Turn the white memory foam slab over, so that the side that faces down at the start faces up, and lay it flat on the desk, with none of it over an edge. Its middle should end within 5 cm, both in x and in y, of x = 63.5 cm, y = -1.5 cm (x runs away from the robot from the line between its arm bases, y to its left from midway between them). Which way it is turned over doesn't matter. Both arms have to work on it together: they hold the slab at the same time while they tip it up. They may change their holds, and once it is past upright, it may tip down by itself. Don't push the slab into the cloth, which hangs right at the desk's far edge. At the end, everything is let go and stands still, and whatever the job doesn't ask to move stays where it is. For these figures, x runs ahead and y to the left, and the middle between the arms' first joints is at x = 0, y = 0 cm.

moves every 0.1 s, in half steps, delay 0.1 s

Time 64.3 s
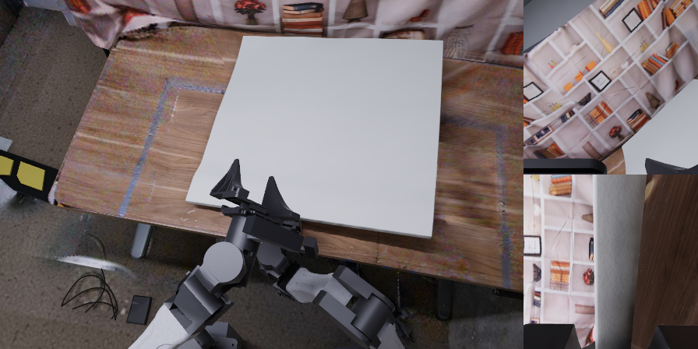C566 R508762348527506596517598490019 L495673328529489595581556482074

R540526510505516517490 L442580515471490484500
R538522510504516514490 L439580513471488482500
R538520510504516510490 L439580510471486480500
R536516511503514506490 L438580506470484478500
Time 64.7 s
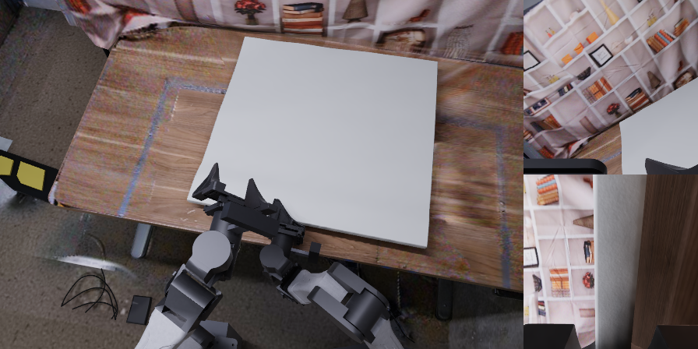C566 R510768347526508596504600491019 L485684331521501598585550481074

R536512513503514504490 L442576503471484480500
R528504514496506501514 L441576499470482478500
R523498515490500500512 L439578497470480474500
R518490513490496498511 L444568494474482476500
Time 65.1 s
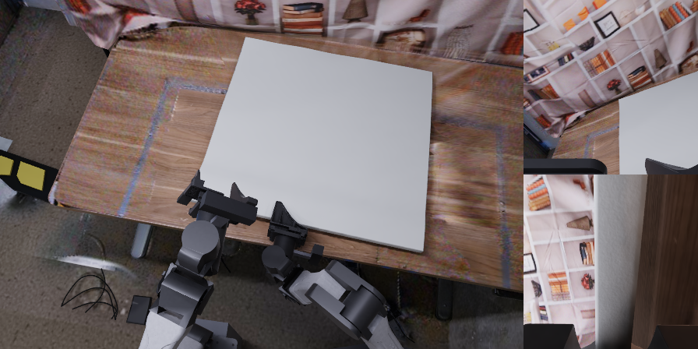C566 R511774347523513596501599486030 L474696332511515598591539484074

R516468514491492507515 L444568491474480474500
R514466514489490510515 L441570487471478472500
R516466514491494509509 L451560487476480475500
R511474506491492507513 L453560485478478473500
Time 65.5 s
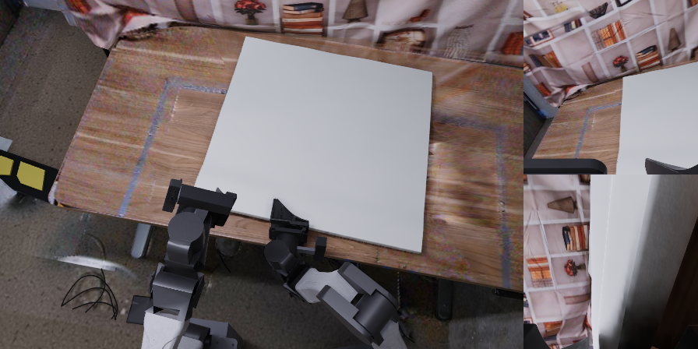C566 R509774346511524596502597476045 L464704332502526596596527490074

R508468501489488508515 L447568482473476470500
R502470473493482505522 L438574479471470468500
R496476450499480504513 L444568480472470466500
R490474437502480502509 L459558482477476471500
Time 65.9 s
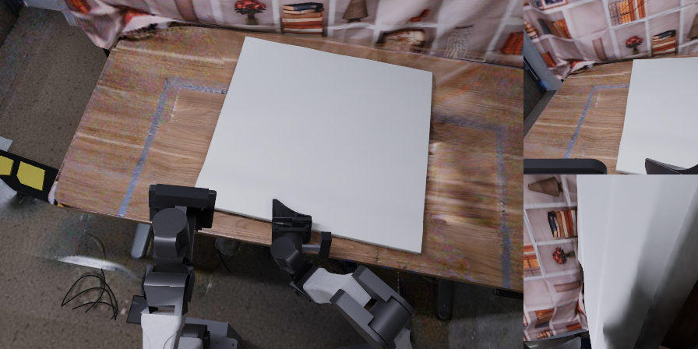C566 R509772343501530595501595470070 L457711330495536593599516499074

R482480426504478497500 L467550483482480474500
R482474434506482499500 L475540486484484478500
R483462442506484499500 L479536485485486482500
R487452453506488501500 L484534486488488486500
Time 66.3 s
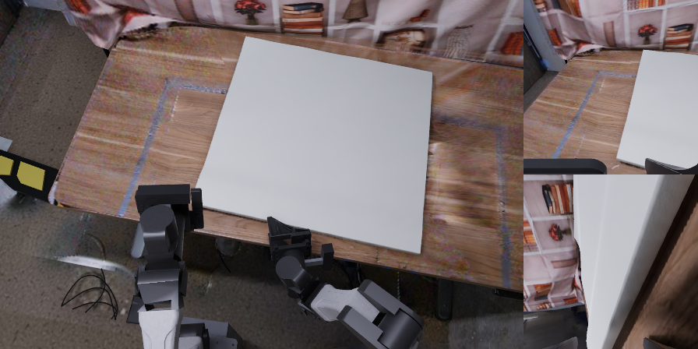C566 R505773329486532594507595468073 L452716328491543590600507507074

R490440463509490503500 L484526488490488487500
R494438477511494506500 L484526486490488489500
R501432492511500506500 L486526488489490492500
R506432501511504506500 L488524488491490491500
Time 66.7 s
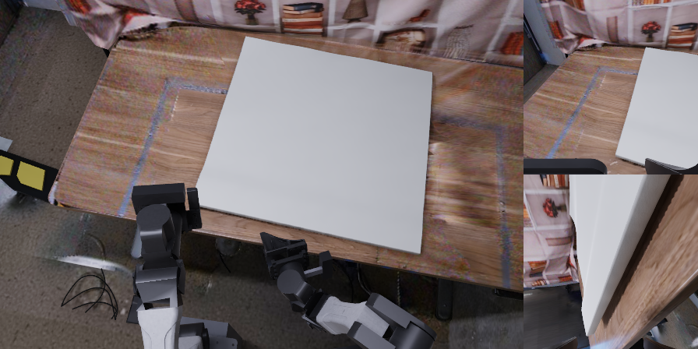C566 R501771319474535590513594467073 L451717328490544589600503509074

R507430507513508508500 L488522490491492493500
R508434511513510508500 L488520490491492493500
R510442513511510506500 L488520490491492495500
R512442514511510506500 L491516493493494495500
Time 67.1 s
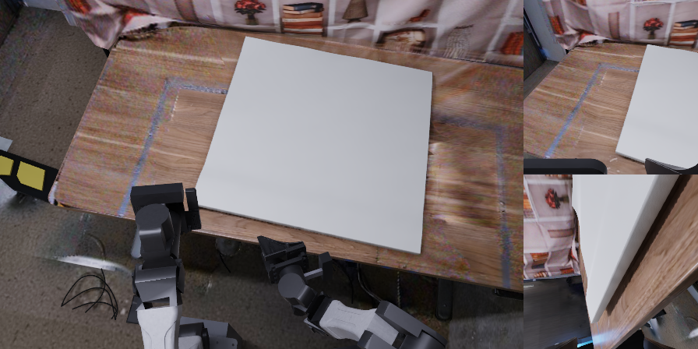C566 R500768316470535589514594468073 L450718327490547588599502511074

R512438514511510508500 L493510495497496496500
R510440515513510508500 L497508496
R513446518513512508500 L502506498
R516452522511514506500
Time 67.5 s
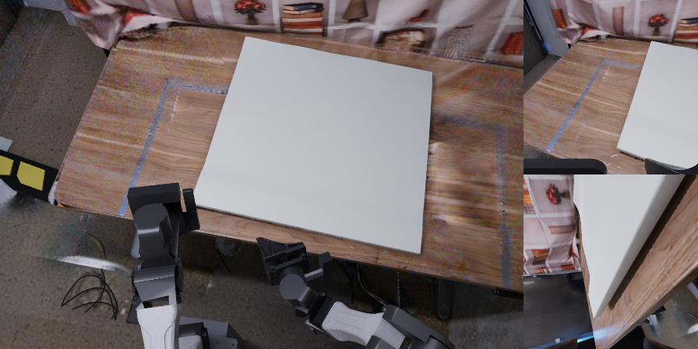C566 R499765315468535588514594468073 L449720327489548587599500513074

R516452524511516506500
R514452524511516508500
R514450526513516508500
R514450526513516508500
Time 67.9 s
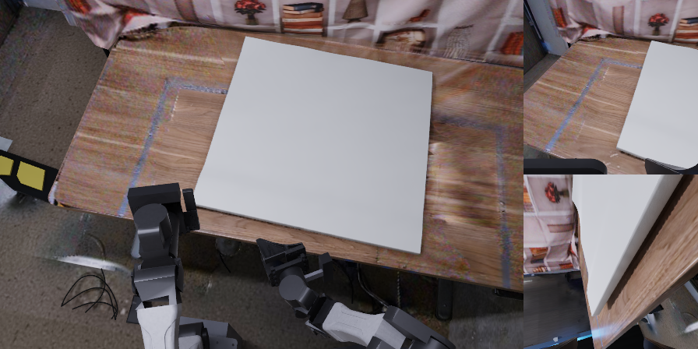C566 R499766314468535588515594468073 L449720327489548587599500513074

R514454526511516508500
R512466522509514505500
R509476519507510503500
R504482514505506503500
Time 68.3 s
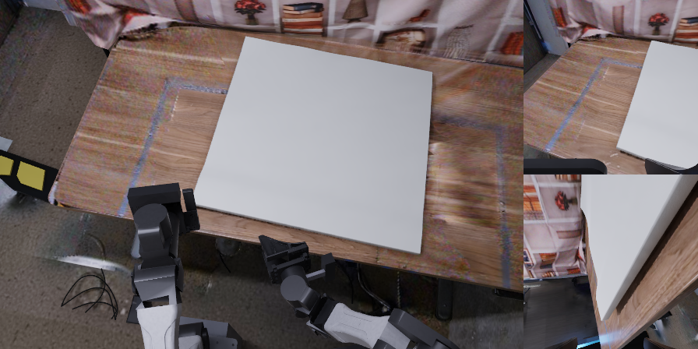C566 R501762316472531591512595471073 L449720327489549587599500513074

R498484510
R495488507
R496494503
hold
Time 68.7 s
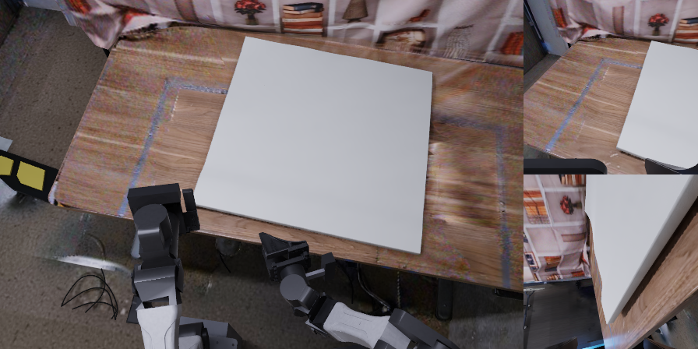C566 R500760317473529592510596473073 L449720327489548587599500513074

hold
hold
hold
hold
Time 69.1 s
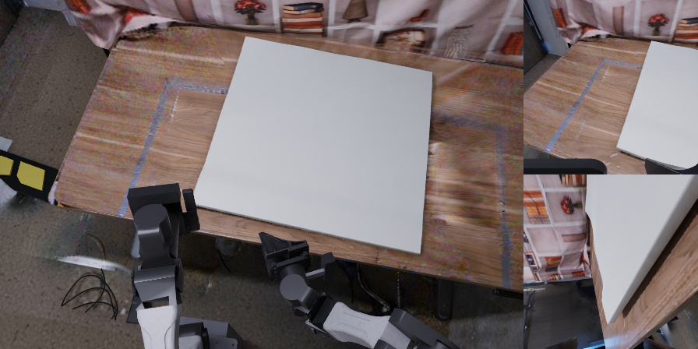C566 R501760317473529592510596473073 L449720327489548587599500513074

hold
hold
hold
hold
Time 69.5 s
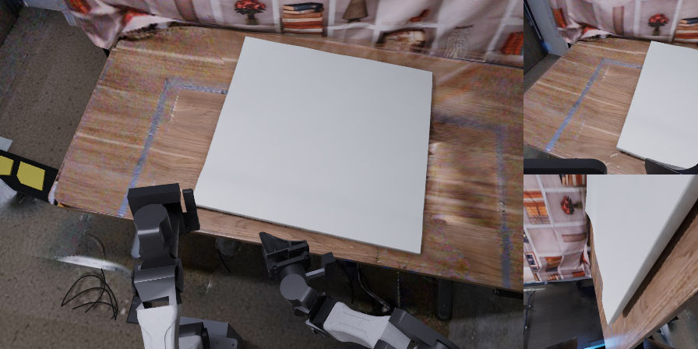C566 R501759317473529592510596473073 L449720327489548587599500513074

hold
hold
hold
hold
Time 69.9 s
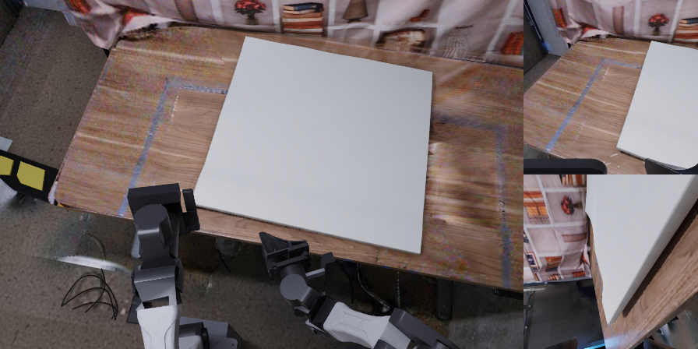C566 R501759317473529592510596473073 L449720327489548587599500513074

done
